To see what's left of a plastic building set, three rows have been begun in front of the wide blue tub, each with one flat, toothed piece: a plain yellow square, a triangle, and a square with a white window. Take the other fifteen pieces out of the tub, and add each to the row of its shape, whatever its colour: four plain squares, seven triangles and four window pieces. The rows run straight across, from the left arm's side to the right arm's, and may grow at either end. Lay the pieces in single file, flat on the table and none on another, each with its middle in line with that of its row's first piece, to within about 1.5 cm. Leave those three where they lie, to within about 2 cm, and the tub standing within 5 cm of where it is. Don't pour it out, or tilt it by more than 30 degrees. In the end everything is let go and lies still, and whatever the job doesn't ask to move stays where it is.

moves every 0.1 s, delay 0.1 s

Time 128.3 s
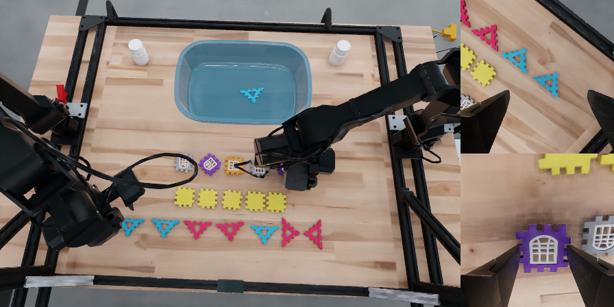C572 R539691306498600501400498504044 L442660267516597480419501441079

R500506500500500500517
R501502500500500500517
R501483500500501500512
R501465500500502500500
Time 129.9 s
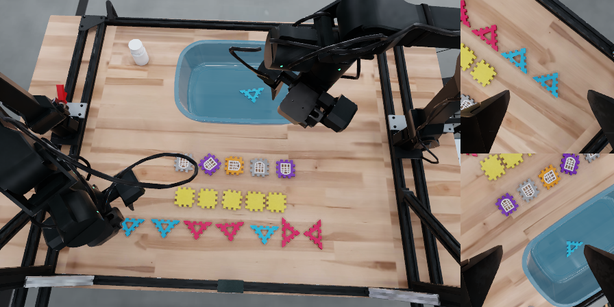C572 R533639321483599500418486556079 L442660267516597480419501441079

hold
hold
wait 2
R493509507499505499500
R476533526498518496500
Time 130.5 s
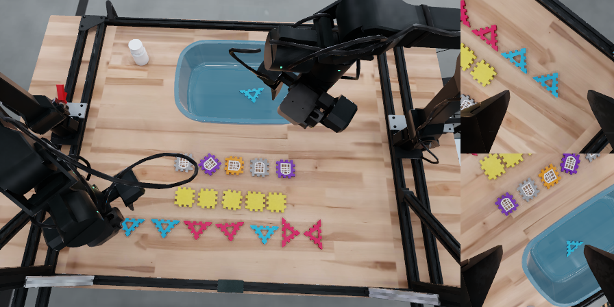C572 R532640322483599500419486557079 L442660267516597480419501441079

R460564552496534494500
R459590572496546492500
R472600579496548491500
R488590571497542492500
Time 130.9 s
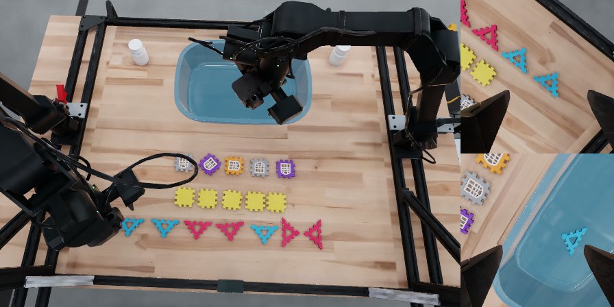C572 R518673348495600502462496592079 L442660267516597480419501441079

R498562546498528495500
R500526519499512498500
R499505503
hold
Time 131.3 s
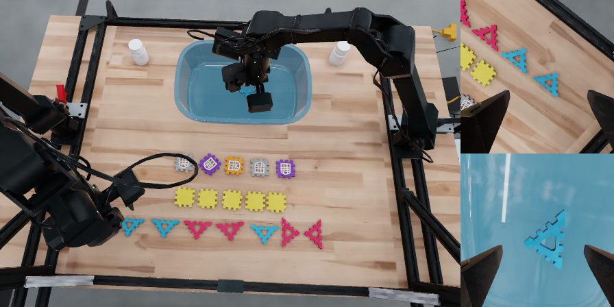C572 R518688359501600501486499599079 L442660267516597480419501441079

hold
hold
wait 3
R500508501500499500475
R501516501500498500475
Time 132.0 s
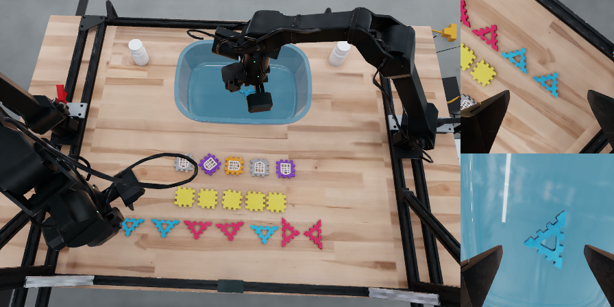C572 R518689359500600501486499599071 L442660267516597480419501441079

R501514501500499500484
R501507500
R500502500500500500479
R501501500500500500479
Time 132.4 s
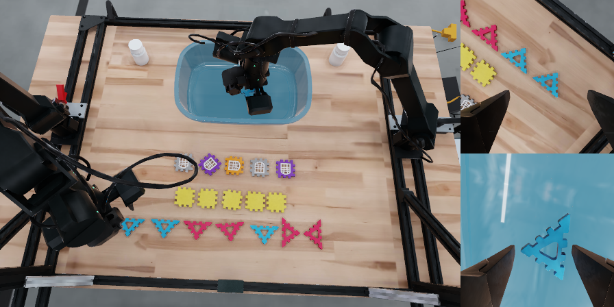C572 R518693360500600501484499599047 L442660267516597480419501441079

R501500500500500500487
R501501499500500499494
R501501500500500499494
R501501500500500500494
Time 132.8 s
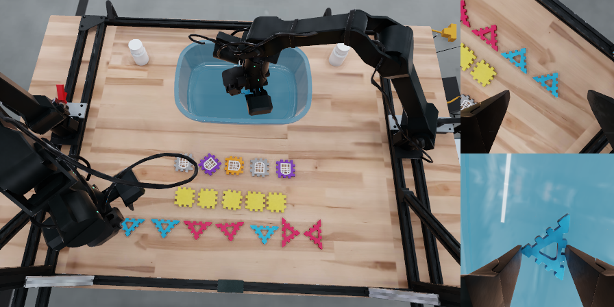C572 R518693360501600501484499599041 L442660267516597480419501441079

R500483500500499500504
R501465500500498500500
R506451490500492500500
R512448479500486499500
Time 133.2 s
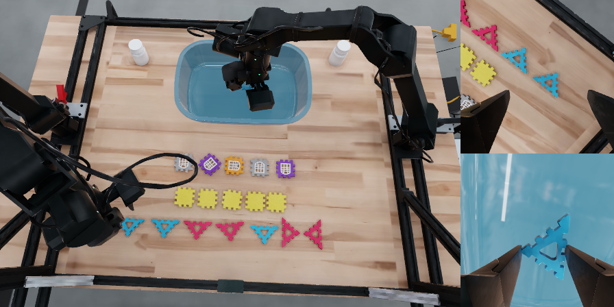C572 R519681359501600501481499598041 L442660267516597480419501441079

R508468484500490500500
R503489495500496500500
hold
hold
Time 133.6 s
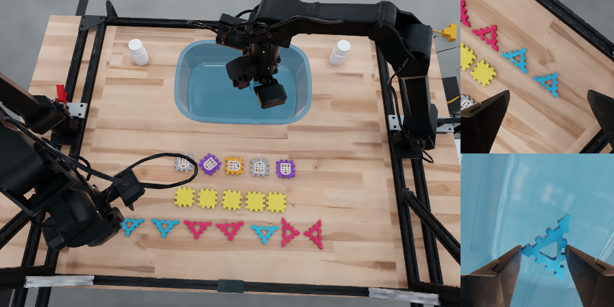C572 R521673355501600501471500596041 L442660267516597480419501441079

hold
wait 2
R506494489500495500500
R511488478500491500500
R515485472500488500500
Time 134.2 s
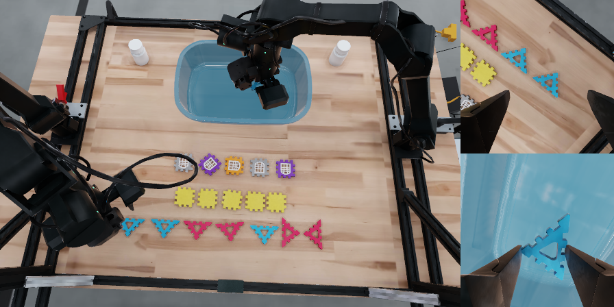C572 R523671351501600501465499594041 L442660267516597480419501441079

R515485471500488500500
R516487471500488500500
R516489471500488500500
R516493470500488499500
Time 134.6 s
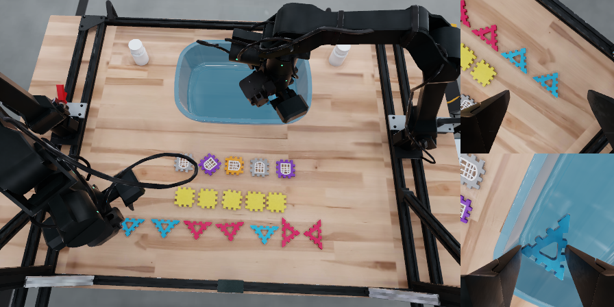C572 R529665339500600501450499587041 L442660267516597480419501441079

R516496469500488499500
R517500468500488500500
R517504469500488500500
R516508469500488500500
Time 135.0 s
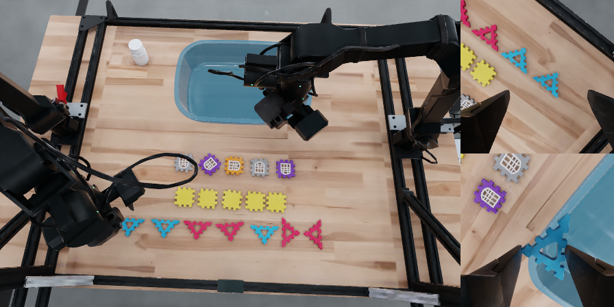C572 R535665327500600501437499577041 L442660267516597480419501441079

R516509470500488500500
R516510471500488500500
R516510470499488500500
R516510470499488500500
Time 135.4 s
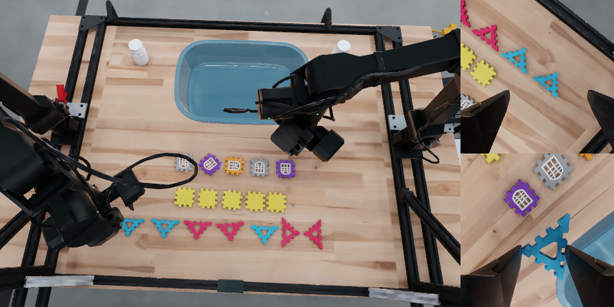C572 R542668315500600501425499566041 L442660267516597480419501441079

R515510470500488500500
R516510470500488500500
R516509470500488500500
R516510470500489500500
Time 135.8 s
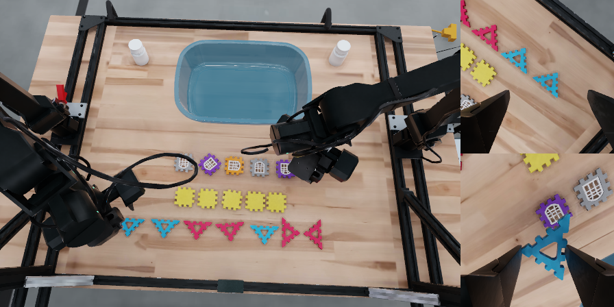C572 R548672303500600501415499552041 L442660267516597480419501441079

R516510470500489500500
R516510470500488500500
R516509470500488500500
R516510469500488500500
